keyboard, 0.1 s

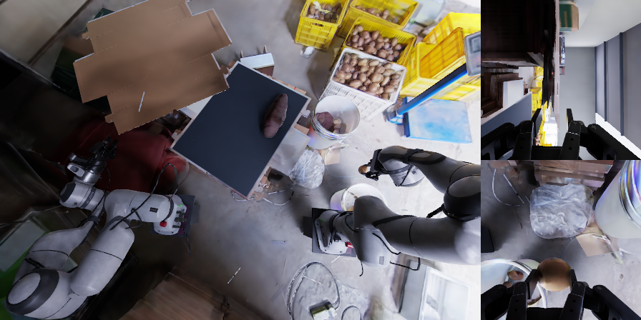R 686 1070 228, -20 97 12, 39 -3 92, 49. L -683 843 344, 44 -3 90, 0 -100 -3, 40. Camera 1466, -4 96 27, 100 4 0

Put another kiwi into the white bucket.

R> d9 f5 s23 x1 L> x1
